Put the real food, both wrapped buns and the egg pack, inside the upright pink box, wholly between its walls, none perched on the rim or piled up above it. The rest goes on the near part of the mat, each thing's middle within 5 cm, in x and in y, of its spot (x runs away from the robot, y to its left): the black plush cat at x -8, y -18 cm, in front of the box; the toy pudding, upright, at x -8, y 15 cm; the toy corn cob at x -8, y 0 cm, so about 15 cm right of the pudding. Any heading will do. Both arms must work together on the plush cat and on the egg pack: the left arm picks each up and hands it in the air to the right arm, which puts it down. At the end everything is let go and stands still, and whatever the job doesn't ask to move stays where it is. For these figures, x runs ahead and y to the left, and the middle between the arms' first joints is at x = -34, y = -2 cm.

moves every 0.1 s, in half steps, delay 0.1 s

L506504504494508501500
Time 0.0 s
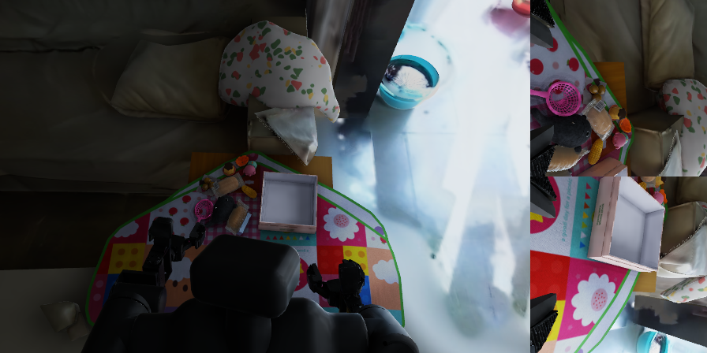C564 R552799330488560579599502513082e565726201 L445794361515556581599498483082e428748227

L511508511488516501500
L516506523484526503500e429518576
L516508527480530504500e417516599
L514508529479532506500
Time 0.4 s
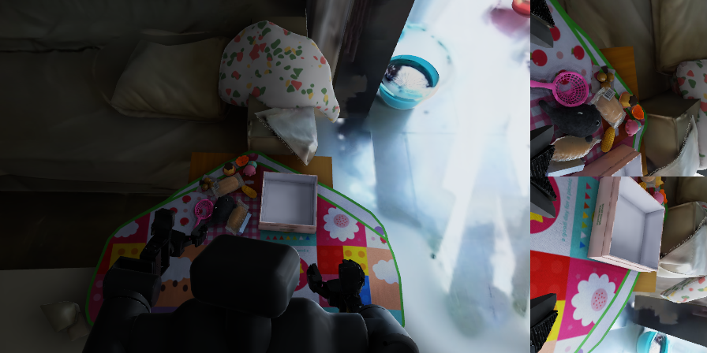C564 R552799330488560579599502513082e565726201 L448797362525565572595496470082e419750238

L520508530480532504500
L520510530478532504500
L520510530478534504500
L518510530480534504500
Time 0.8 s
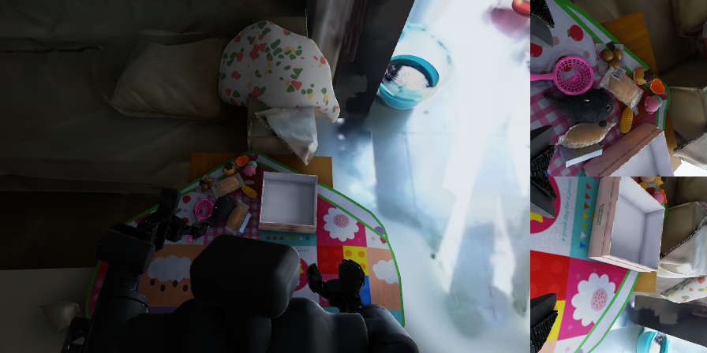C564 R552799330488560579599502513082e565726201 L452800367538576552586491450082e407750260

L516512527480532504500
L518512528478532504500
L518512528477532506500
L516510527477532506500
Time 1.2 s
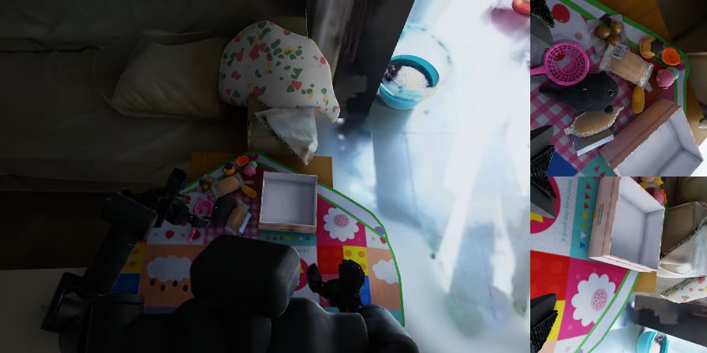C564 R552799330488560579599502513082e565726201 L456803371547584528572483433082e399743283

L516510525480530504500
L506506523490520505500
L504506518492516505500
L509508513488518503500
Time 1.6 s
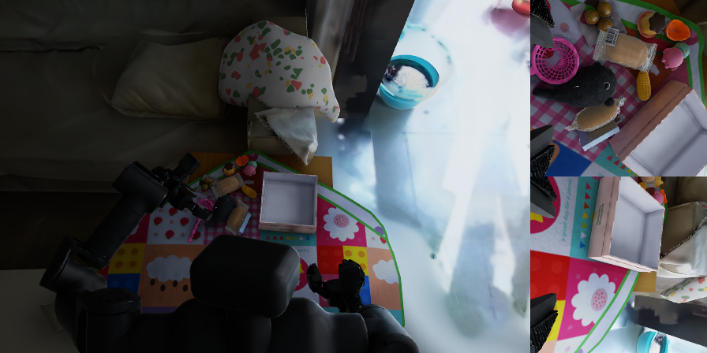C564 R552799330488560579599502513082e565726201 L459805374548587511561476424082e398735299

L509506517490516503500
L509504515492514503500
L509504511490514501500
L509506513490514501500
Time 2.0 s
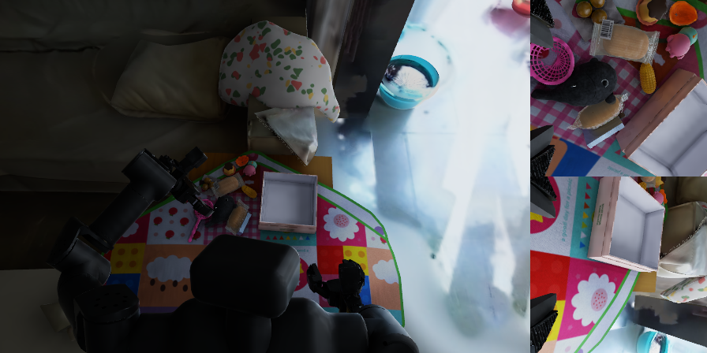C564 R552799330488560579599502513082e565726201 L461807376547588496551469420082e402730310

L507506513492514503500
L505502508496508502500
L501500506
hold
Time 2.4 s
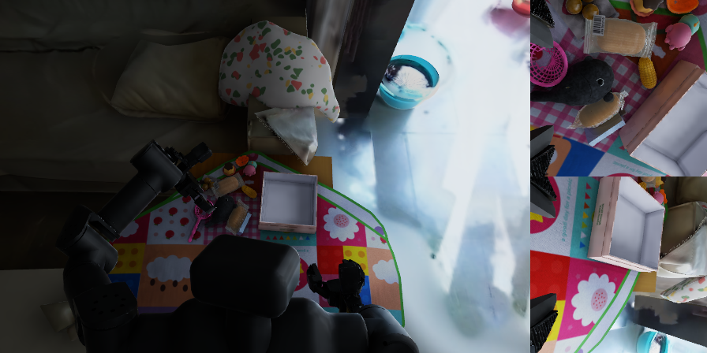C564 R552799330488560579599502513082e565726201 L462807378546588489546466418082e406727316

hold
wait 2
L511514507495496508500
L521528514493492515500
L531542509495494512500
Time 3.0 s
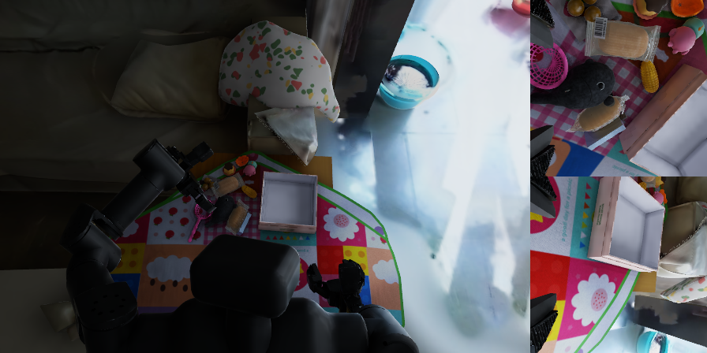C564 R552799330488560579599502513082e565726201 L463809379543589488549465420082e409727317

L530554501498498504500
L521556494
L519550490
L517540491
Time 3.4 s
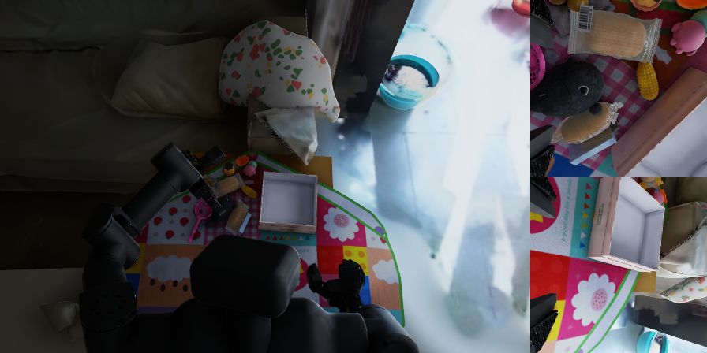C564 R552799330488560579599502513082e565726201 L468819379540591487551466421082e418730320

L515536491
L508520497500498502460
L502508498500498502460
L500500500500500500460
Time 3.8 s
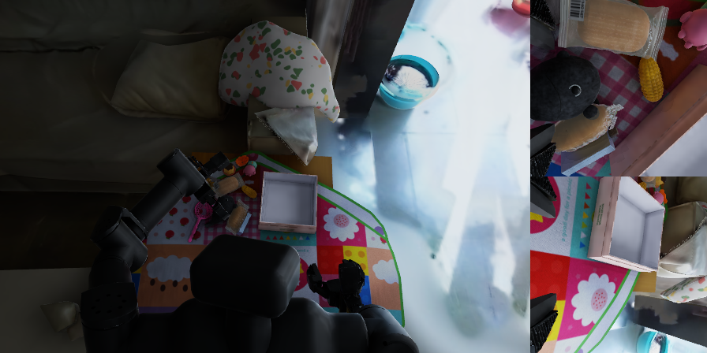C564 R552799330488560579599502513082e565726201 L471824378540591487551466421080e422732319

L498500502500500500460
L498502500500500500460
L498502500500500500460
L498500500500500500460
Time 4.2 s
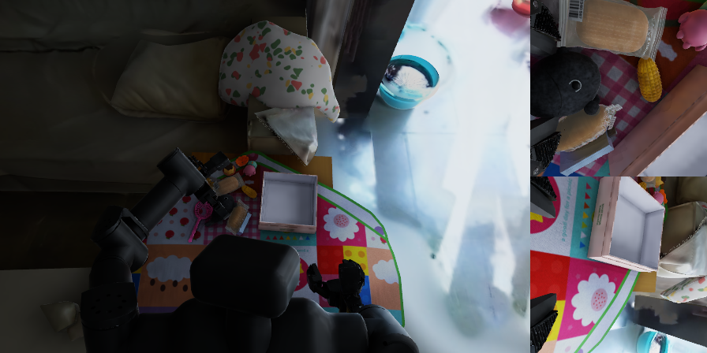C564 R552799330488560579599502513082e565726201 L471824378540591487552466421064e422731319

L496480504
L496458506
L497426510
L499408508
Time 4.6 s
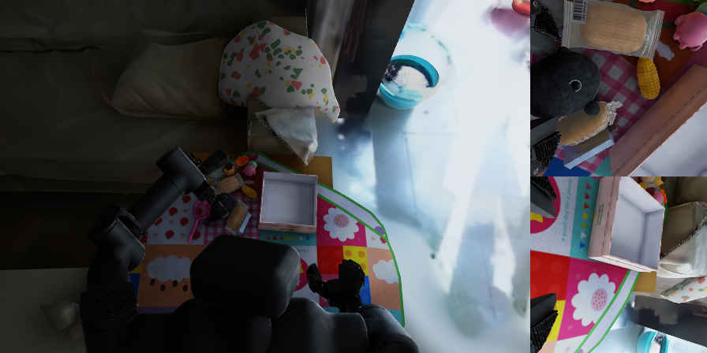C564 R552799330488560579599502513082e565726201 L470821378539591486552466421064e420731320

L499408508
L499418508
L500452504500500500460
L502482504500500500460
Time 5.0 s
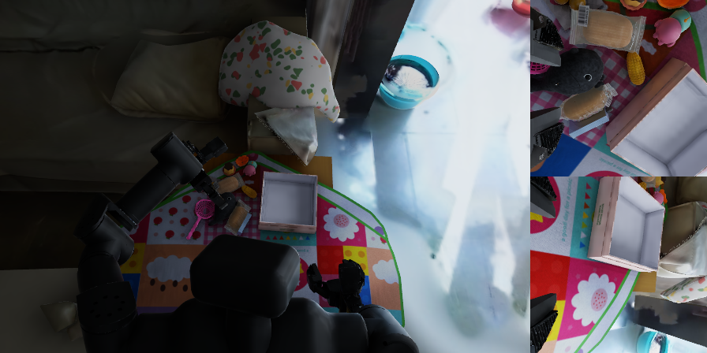C564 R552799330488560579599502513082e565726201 L470803379540591487552466421040e415726321

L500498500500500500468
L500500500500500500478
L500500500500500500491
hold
